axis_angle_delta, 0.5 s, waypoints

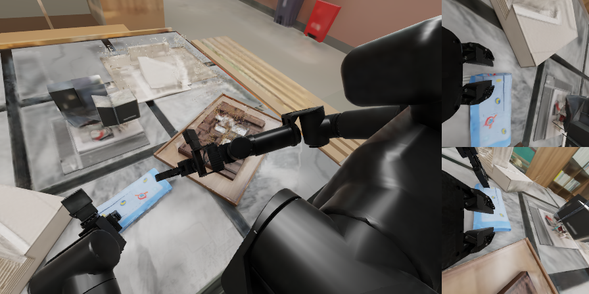R 467 214 54, 47 61 -64, 22 -78 -58, 39. L 411 458 33, 54 14 -83, 25 -97 1, 39. Camera 59 337 732, 46 -46 -75, -58 -80 13

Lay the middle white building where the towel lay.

right position: -1.1 -1.7 5.9; rotation: 0.75 -0.27 -0.60 0.4; gripper: 4.0
left position: -1.2 -0.1 6.3; rotation: 0.46 -0.87 0.17 0.9; gripper: 4.0
